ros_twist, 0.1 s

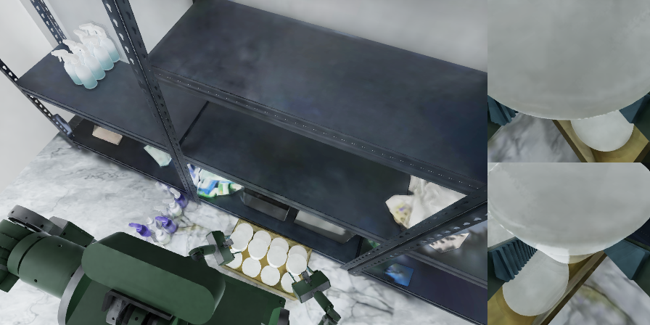R 320 -284 137, 52 53 -67, 72 -70 0, 82. L 330 48 135, 47 -44 -77, -68 -73 0, 82. Camera 37 -109 1578, 46 17 -87, 34 -94 0

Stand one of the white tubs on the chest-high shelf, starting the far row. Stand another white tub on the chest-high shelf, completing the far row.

right_twist: {linear: {x: 0.005, y: 0.002, z: 0.061}, angular: {x: -0.01, y: 0.02, z: -0.02}}
right_gripper: {position: 0.041}
left_twist: {linear: {x: 0.002, y: 0.003, z: 0.060}, angular: {x: 0.02, y: 0.03, z: 0.00}}
left_gripper: {position: 0.040}
